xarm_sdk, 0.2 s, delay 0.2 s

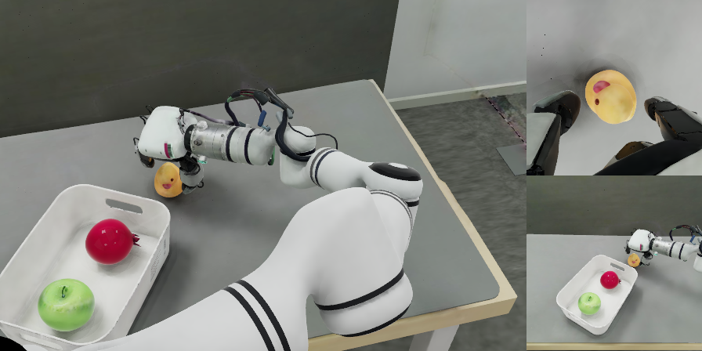R 534 117 45, 33 8 -94, 64 71 28, 65, tips 25 24 157, 22 114 166, 3 66 88, -17 69 82, -36 70 77. Camera -274 154 849, 67 -18 -72, -26 -96 0
arm.set_servo_cartesian([534.2, 117.1, 45.4, 163.2, 10.7, 134.9])
arm.set_gripper_position(579)
arm.move_thumb(25.1, 24.1, 157.0)
arm.move_index(22.1, 113.7, 165.5)
arm.move_middle(2.8, 66.0, 87.7)
arm.move_ring(-16.7, 68.7, 81.6)
arm.move_little(-36.4, 69.5, 76.9)

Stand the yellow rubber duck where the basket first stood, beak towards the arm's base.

arm.set_servo_cartesian([521.6, 109.8, 87.5, 163.3, 10.6, 134.9])
arm.set_gripper_position(630)
arm.move_thumb(25.0, 24.6, 157.0)
arm.move_index(22.0, 113.2, 165.5)
